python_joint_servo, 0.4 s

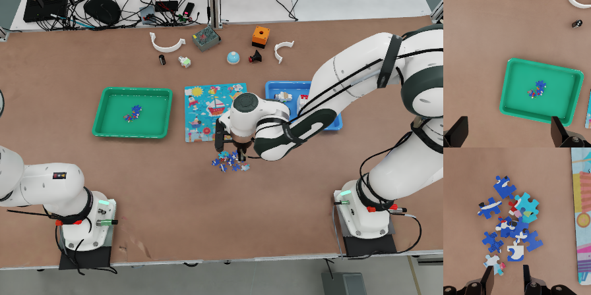R joints 22 15 43 -138 -18 148 -6, 186 -72 87, -1 0 -100, 100 -7 -1, 35. L joints 3 -3 -9 -91 2 87 -12, 530 491 506, 0 4 -100, 10 -99 -4, 90. Camera -233 9 1076, 41 0 -91, -4 -100 -1
right.servo_j([0.388, 0.267, 0.754, -2.404, -0.315, 2.580, -0.098])
right.gripper.move(0.035)
left.servo_j([0.048, -0.059, -0.149, -1.580, 0.043, 1.522, -0.201])
left.gripper.move(0.090)

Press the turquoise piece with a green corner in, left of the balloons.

right.servo_j([0.395, 0.267, 0.756, -2.361, -0.297, 2.547, 0.007])
right.gripper.move(0.051)
